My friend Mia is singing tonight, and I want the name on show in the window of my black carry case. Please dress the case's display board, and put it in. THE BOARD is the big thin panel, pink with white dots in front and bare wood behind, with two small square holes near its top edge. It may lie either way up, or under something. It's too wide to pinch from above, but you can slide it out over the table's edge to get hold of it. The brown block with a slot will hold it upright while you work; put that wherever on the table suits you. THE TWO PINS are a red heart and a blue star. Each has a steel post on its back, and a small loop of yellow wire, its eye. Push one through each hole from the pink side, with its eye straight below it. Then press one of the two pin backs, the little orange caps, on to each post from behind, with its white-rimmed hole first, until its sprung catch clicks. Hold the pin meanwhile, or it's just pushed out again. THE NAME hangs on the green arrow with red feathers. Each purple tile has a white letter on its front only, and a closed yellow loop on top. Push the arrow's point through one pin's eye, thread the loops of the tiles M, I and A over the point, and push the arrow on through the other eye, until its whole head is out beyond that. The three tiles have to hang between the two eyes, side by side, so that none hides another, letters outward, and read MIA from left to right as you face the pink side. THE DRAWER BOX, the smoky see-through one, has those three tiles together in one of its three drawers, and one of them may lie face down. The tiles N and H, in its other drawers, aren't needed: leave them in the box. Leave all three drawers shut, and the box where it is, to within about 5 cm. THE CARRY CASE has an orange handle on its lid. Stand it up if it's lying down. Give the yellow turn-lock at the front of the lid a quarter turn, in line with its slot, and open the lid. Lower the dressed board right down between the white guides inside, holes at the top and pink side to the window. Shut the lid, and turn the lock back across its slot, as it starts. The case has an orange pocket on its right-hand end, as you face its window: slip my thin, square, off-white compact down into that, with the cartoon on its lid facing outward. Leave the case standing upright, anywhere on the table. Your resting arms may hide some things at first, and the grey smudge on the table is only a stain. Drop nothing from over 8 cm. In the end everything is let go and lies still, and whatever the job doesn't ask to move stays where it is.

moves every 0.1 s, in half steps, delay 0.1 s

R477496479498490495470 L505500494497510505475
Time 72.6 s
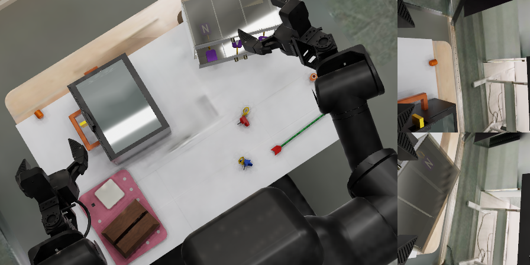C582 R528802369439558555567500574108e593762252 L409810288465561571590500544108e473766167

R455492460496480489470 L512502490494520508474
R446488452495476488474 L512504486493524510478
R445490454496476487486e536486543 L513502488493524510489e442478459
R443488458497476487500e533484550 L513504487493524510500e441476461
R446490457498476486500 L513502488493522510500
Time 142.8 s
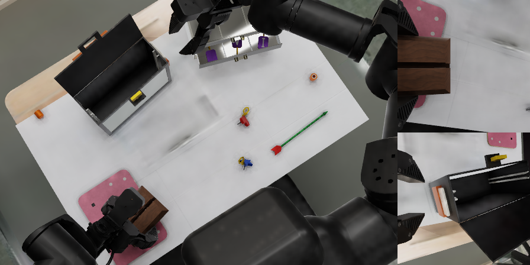C582 R486801350453586479455497589050e588729314 L465826248521595522575499434090e406722178

R527508487496522507500 L527500574502492501490
R518506491498512504500 L516500544
R520508492496514503500 L513502545502494501490
R518504491496522507500 L519506555499490502490
R528508489496524507500 L532500574502492501490
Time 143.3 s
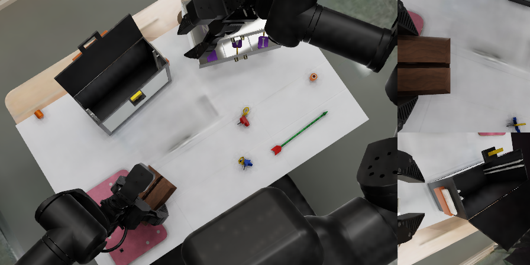C582 R491801349444582486471497596050e598730310 L470827261519595523579499439090e409729190

R519508489496512503500 L516498548
R519508489496514503500 L513500545502494501490
R520504492496520507500 L520504553500492500490
R529508488496522507500 L534498574503492499490
R520508492498514504500e523512476 L514498547502494501490
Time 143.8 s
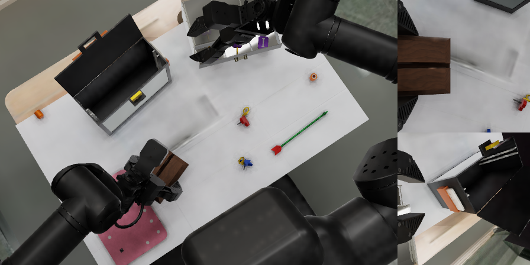C582 R495801347438578494488498599050e606731305 L477827275518595525583499444090e415735202

R519508489496514503500e522512475 L513500545500494500490
R519506489496520507500 L521504556499492502490
R527508487496524507500 L534498574502492501490
R521508490496514503500 L519498546
R522510488496518504500 L510514539500494500490
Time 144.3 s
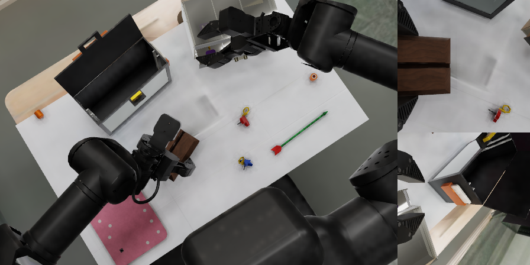C582 R500802346433574503505500600050e614733298 L484827288516595526585500448090e423740213

R529508492495530511500 L514528547500492500490
R536520482495534506500 L518544536
R538528483494536499500 L508558511
R531526480493536496500 L495548493
R530526481494536495500 L499524497
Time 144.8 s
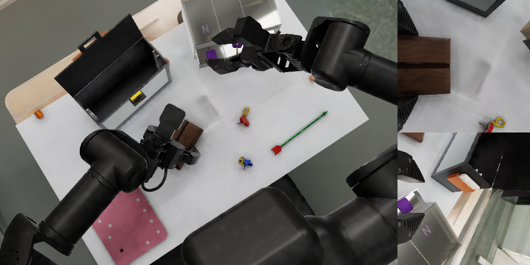C582 R507805345434572521533503594050e619736289 L486837294515595527587500451090e428743218

R527524482492536494500 L505504507
R529524483492536494500e484548443 L501500507
R527522487494536495500e478552437 L500500504
R526522484494538495500 L500500504
R526522484494538495500 L500498504
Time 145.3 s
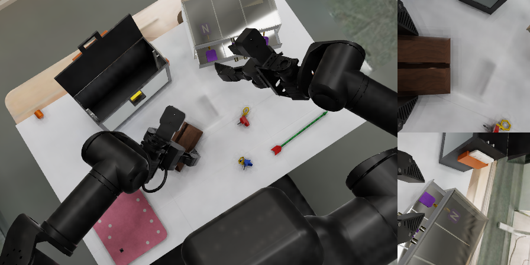C582 R515810343449577538563504578050e617746276 L486838294515595526587500451090e429744218

R526522484491536495500 L502498505
R526524484491536495500 L500498504
R527522487494538495500 L500498504
R513516487495522497500 L500498504
R511514488495518497500
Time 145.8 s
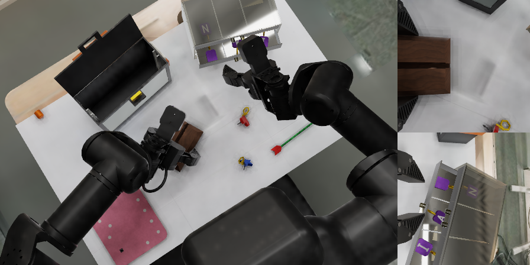C582 R522815341466581547584504554050e608755263 L486839294515595527587500451090e429744218

R522514493496524494500
R515516488495522497500
R507512490496512498500
R510510494496510498500
R510510494496514498500
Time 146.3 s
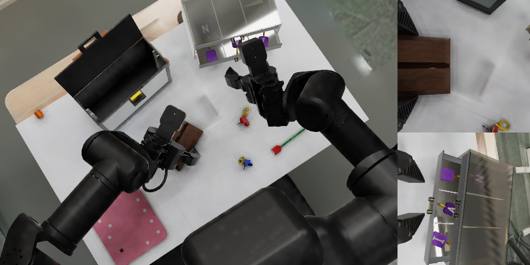C582 R525818339477583550592502540050e602759257 L486838294515595527587500451090e429744218

R513512493497516496500
R511512492497516496500
R510510494498514499500e496502496
R504506496498508499500e504498502
R503508495
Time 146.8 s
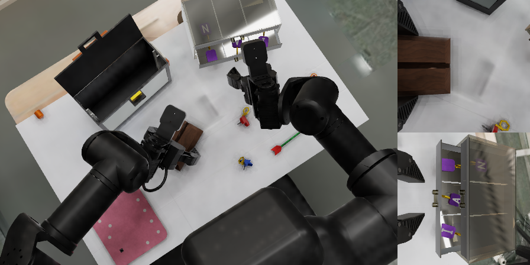C582 R528819339485585551596501528050e599760254 L486838294515595527587500451090e429744218

R500504496
hold
hold
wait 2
L500500500500500500519
L500500500500500500519
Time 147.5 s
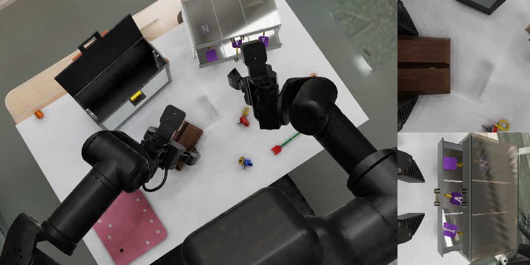C582 R528820338485585551596500527050e599760255 L486838294515595527587500451090e429744218

L500500500500500500517
L497510487497502501510
L497510487
L496508491
L496506494
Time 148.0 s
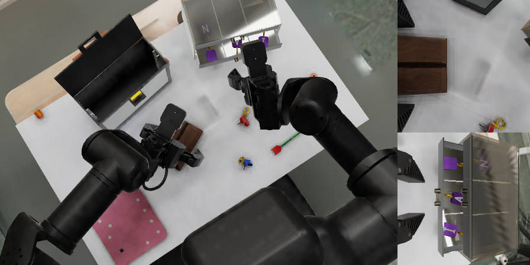C582 R528820338485585551596500527050e599760255 L487838295516595528587499451108e428743218

L496504494
L489462481
L481420470
L486438488
L494478499
L497504492
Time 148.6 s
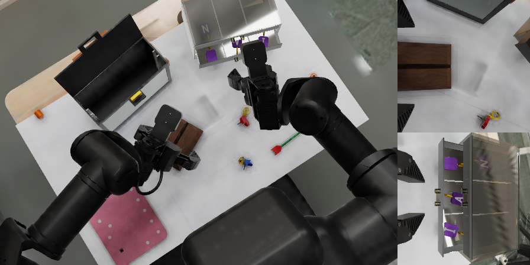C582 R528820338485585551596500527050e599760255 L485827292516595528587500451108e424741216

L497506492
L497506492
L499506493
L498504495
L499502497
hold
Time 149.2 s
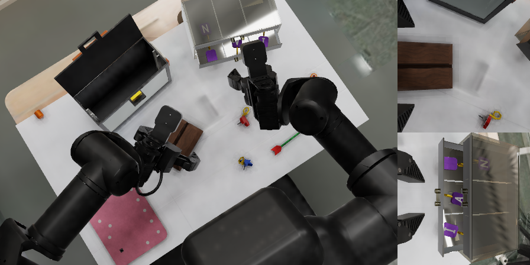C582 R528820338485585551596500527050e599760255 L484827292516595527587500451108e424741215

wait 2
R496510512 L476502481496508503474
R494520521 L451504464495516506474
R494522526 L438502464495518509477
R495516524 L445500463495520509489
R495514522e507496526 L441498461495520509500
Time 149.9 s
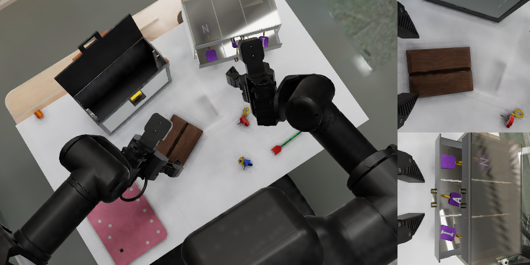C582 R527824341485585550596500528050e598761257 L475828285515596522581501442083e419735213

R496512521e509494527 L445498463496520507500
R498508517 L445500463496520507500
R496504512 L444500460495520506500
R498502513 L445500463495518506500
R500500509502500501460 L445500463496520507500
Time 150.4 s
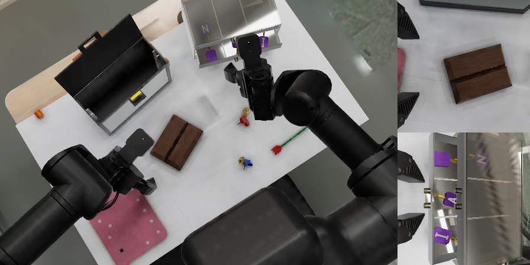C582 R526826344485585550596500528050e598760261 L461828275512598515569502428082e411725208

R501498507502500501460 L442500459496522507500
R501500503500500500460 L444502460494518508500
R501500503500500500466 L446500461494518508500
R501500503500500500466 L444500460495520506500
R501500503500500500466 L444502460495518506500
